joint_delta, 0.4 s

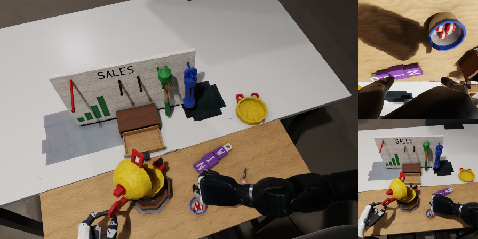R joints -49 -44 69 -34 -76 -7 34, 368 -68 72, 48 2 -88, -5 100 0, 67, tips -31 69 171, -32 150 178, -32 98 117, -52 101 114, -69 103 109. L joints -15 59 -61 -48 -48 13 72, 335 187 129, 59 -79 -17, 78 61 -10, 7, tips -7 94 171, -7 128 182, 6 98 122, 25 101 123, 44 103 122. Camera 141 72 862, 48 -13 -87, -25 -97 0

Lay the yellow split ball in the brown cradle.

R489496513500500508498505 L544470540494523526497493i500500500
